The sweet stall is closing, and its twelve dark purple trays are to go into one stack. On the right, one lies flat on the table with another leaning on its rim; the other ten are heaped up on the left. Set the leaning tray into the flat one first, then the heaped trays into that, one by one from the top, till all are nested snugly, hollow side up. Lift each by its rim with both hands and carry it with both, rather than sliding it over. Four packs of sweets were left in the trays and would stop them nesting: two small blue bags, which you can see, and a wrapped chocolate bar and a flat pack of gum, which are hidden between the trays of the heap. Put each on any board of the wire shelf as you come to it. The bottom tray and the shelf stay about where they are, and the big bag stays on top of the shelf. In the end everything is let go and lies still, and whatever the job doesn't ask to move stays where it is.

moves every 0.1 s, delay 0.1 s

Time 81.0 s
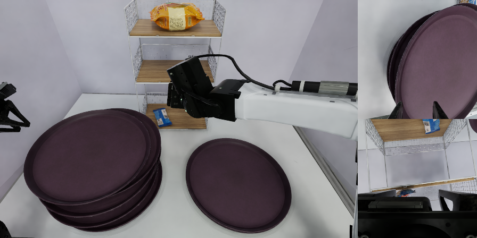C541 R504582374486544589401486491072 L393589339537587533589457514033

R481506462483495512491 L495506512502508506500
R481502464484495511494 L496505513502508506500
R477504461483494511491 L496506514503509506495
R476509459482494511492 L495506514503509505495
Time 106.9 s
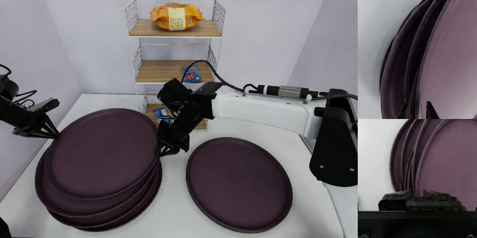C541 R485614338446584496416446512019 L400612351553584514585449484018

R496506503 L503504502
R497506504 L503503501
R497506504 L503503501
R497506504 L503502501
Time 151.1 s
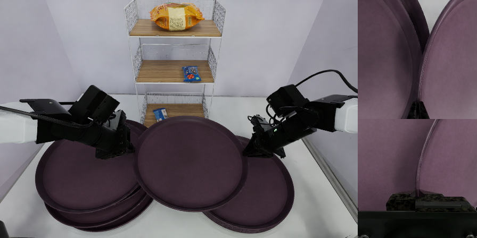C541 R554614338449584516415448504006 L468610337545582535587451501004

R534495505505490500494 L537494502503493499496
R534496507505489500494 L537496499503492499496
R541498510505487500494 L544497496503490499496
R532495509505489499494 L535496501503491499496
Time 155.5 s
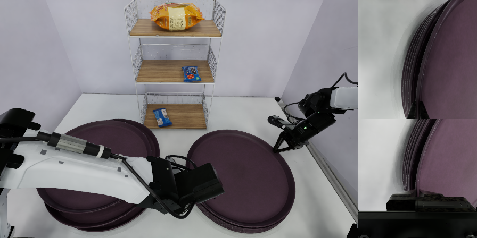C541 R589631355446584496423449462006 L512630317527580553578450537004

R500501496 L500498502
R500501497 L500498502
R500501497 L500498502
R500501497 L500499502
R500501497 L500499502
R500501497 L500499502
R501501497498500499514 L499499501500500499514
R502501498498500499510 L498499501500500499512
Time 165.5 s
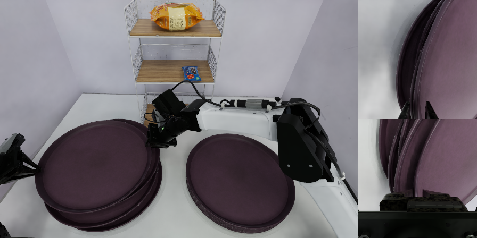C541 R473626356438576517423444468016 L394622325537585537583452529016

R498504501 L498500502
R498505500
R498505500
R499505499500499500495 L499499500500500500495
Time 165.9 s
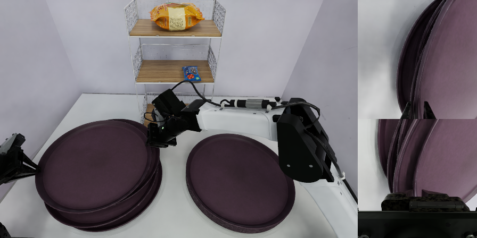C541 R473625357437576518424444468015 L394622325536585538583452529014

R500505499500499500495 L499499500500500500495
R500504498499499500486 L499499500500500500488
R500503498499499500489 L499498499500500500491
R497503497 L500500500500500500494
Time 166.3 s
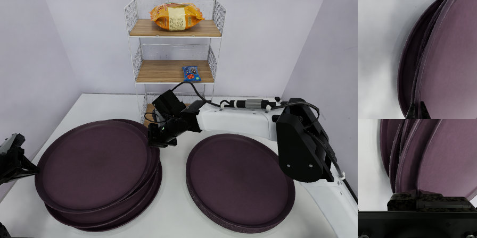C541 R474626357438576519423445468005 L394622325536585537583452529006

R496505496 L502502501500500500494
R496505496 L502502501500500500494
R496505496 L502502501
R496504496 L501502501
R496504496 L501502501
R496504497 L501502501
R496504497 L501502501
R496504497 L501502501
R496504497 L501502501
R498494498 L500494500
R501484500500500500496 L499486500
R504476497500501500496 L502478502500501500494
R508469495500503500496 L504471504500503500494
R522465490500506499496 L514468509500506500494
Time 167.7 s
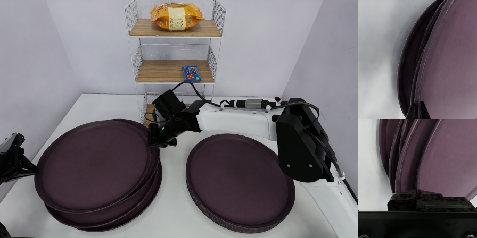C541 R474626357438576519423444470005 L394621325535586537583453529005

R535461486501508498496 L525470511500508498494
R543458483502508498496 L532474512500508496495
R546455485503508499496 L536476514501507495495
R545456488505507501496 L536477516503506496495
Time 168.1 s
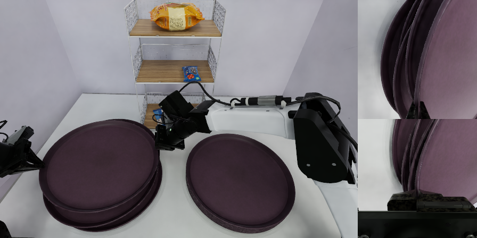C541 R481625353441579519419445478005 L400617326537588531586455524005

R547459490506507501496 L539479517503506496495
R534462494506505502496 L528481515504504497495
R533462496507505502496 L528481518505503498495
R534464497508505503496 L530481519505503498495
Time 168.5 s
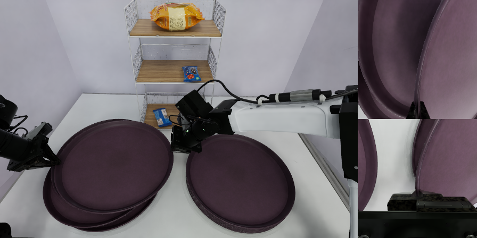C541 R495621348446581522416447486005 L412615328543587525587453517005

R544465494507507502496 L538482519504504498495
R534463497507505503496 L530482519504502498495
R535464499508505503496 L531483521505502497495
R536468499507505503496 L533486521504502497495
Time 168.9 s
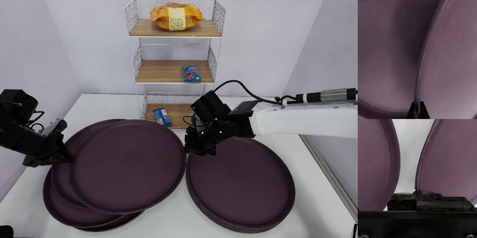C541 R506619345448582525415448491005 L422613330544587523587452511005

R545471496507506502496 L541488520503503497495
R536469498507504502496 L533487519503501497495
R536470499507504503496 L534487519504501498495
R537471500507504503496 L536488519504501498495
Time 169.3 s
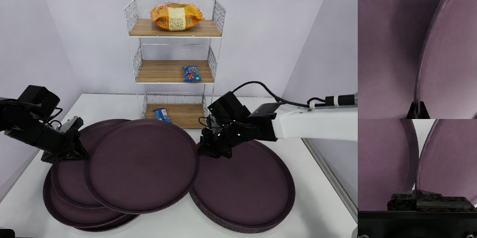C541 R518618343450582527414449496005 L433613332547586520587451507005

R545474498507504503496 L543489519503501498495
R536473500507503503496 L535489520503500498495
R536474501507503502496 L535490519503500498495
R537476500507503503496 L537491517503500498495
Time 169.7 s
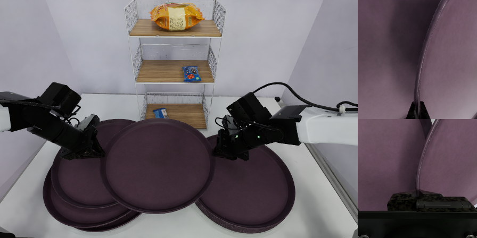C541 R530617341452583530413450499005 L444612334548586518587451503005

R545479497506503503496 L544493516502500498495
R536478497506502503496 L537492515502500498495
R535478498507501502496 L537493516503499498495
R536480499507501503496 L537494515503499498495
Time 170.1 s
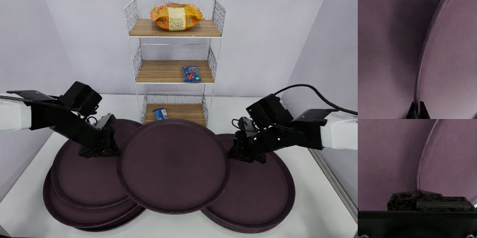C541 R542617339454583531413451503005 L456613335549585516587450499005

R544484498506502503496 L544496514502499499495
R535483497506501503496 L537495514
R534483498506501503496 L537495514502499499495
R535484498506501503496 L537496512
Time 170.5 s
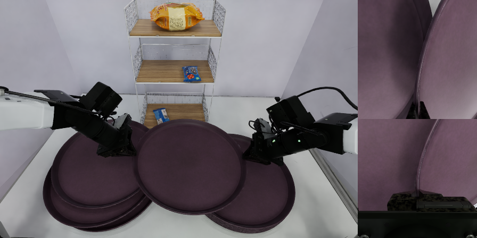C541 R554617338455583533413451505005 L468614336550585515586449497005

R542487496505501503496 L543498511502499499495
R534486496505500502496 L537498511
R534487496506500502496 L536499511
R535490496505500502496 L537499510502498499495
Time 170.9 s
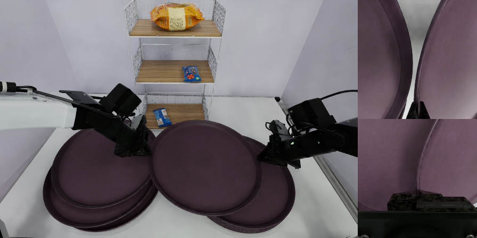C541 R565618337456583534413451507005 L479615337551585514586449495005

R541492494505500503496 L543500509
R544494493505500502496 L547503509502499499495
R543496492504499502496 L546504508
R530495493504499502496 L533502508
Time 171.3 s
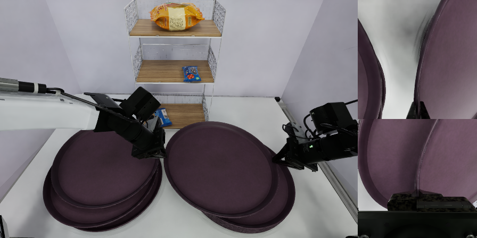C541 R578619336456582536413451508004 L492617337552584513585448494005

R527496493504498502496 L530502508
R525498493504498502496 L528503507501498501495
R520496494504499502496 L522501508
R518500494503498502496 L521505507
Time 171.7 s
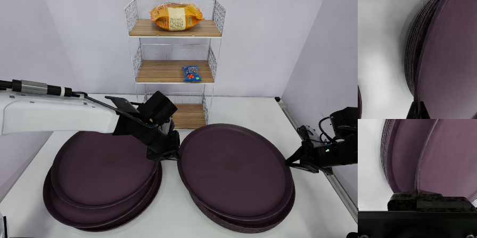C541 R588621335457582538414450509004 L502619337553584513585448493005

R513503494502498502496 L516507506
R510502496502498502496 L512506507
R506504497503498502496 L510509508
R502504498503498502496 L505509510502498500495
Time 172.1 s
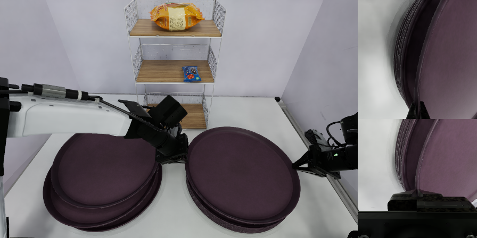C541 R593624333457582537414450510004 L508622336553584512585448494005

R501504499504498502496 L503509511503498501495
R500501500504498502496 L503507511503498500495
R499500501504497501496 L503507511503498500495
R499500501504497501496 L502507511503497500495
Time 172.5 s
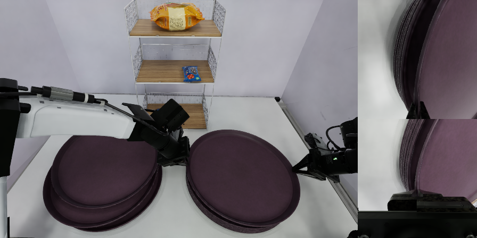C541 R594627333456582537414450510004 L508624336552585511585448494005

R499501501504498501496 L501509511503497500495
R499503500504498501496 L501511511503498500495
R499502500504498501496 L501510511503498500495
R499499501504498501496 L501507511503497500495
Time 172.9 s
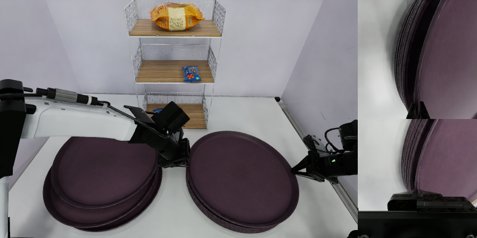C541 R594629333456582537414450510004 L508627336552585511585448494005

R499496501504498501496 L501504511503497499495
R499494501504498501496 L501502511503497499495
R499493500504498501496 L501502510503497500495
R498494500503498501496 L500501510503497500495
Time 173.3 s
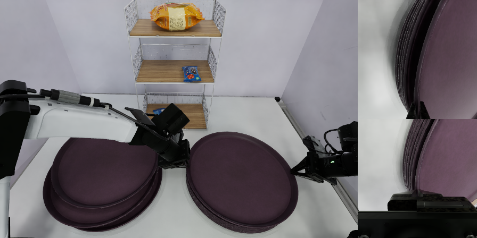C541 R594630333456582537414450510004 L509628336552585512585448493005

R498494500503498501496 L500501509502498500495
R497494499503498502496 L500500509502498500495
R497494499502498502496 L500500507
R496495499502498502496 L499500506
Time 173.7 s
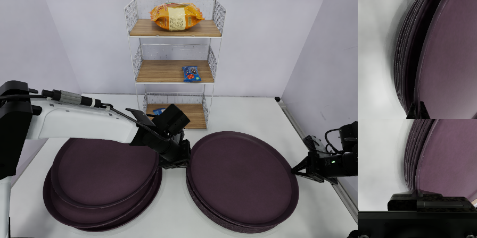C541 R595630333457582538414450509004 L509628336553584512585448493005

R495496499501498502496 L498500505
R495497498500498502496 L498500504
R495498498500498502496 L498500504
R495498498500498502496 L498500504
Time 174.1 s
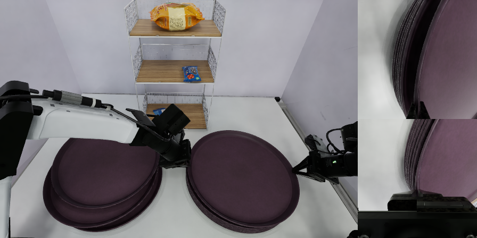C541 R596629334457581540414450509004 L510628337553584513585447492005

R495498498500498502496 L498500504
R495498498500498502496 L498500503
R495499498500498502496 L498500503
R495499498500498502496 L498500503
R495499498 L498501503
R496499498 L498501502
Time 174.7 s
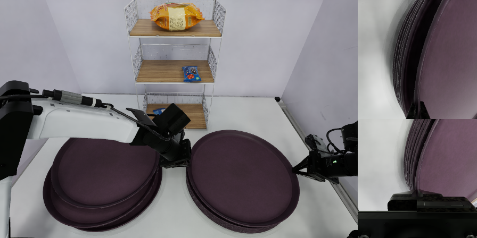C541 R595629334457581540414450508004 L510628337553584513585448492005

R496499498 L498501502
R496500498 L499500502
R497500499 L499500502
R497500499
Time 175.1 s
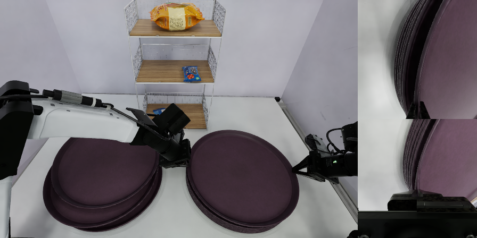C541 R595629334456581540414450507004 L509628337552584513585448493005

R498500499
hold
hold
R500500500499500501514 L499499501501499499514
